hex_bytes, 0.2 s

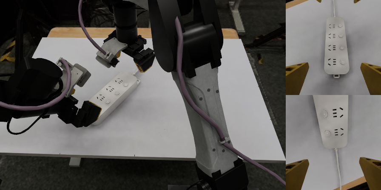R -53 472 514, -1 100 0, -76 0 65, 94. L -174 482 377, 45 68 58, 78 1 -62, 94. Camera 588, -2 78 63, 100 3 0

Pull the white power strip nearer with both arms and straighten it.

81780A85580B7FE8060007BD821831800800800000
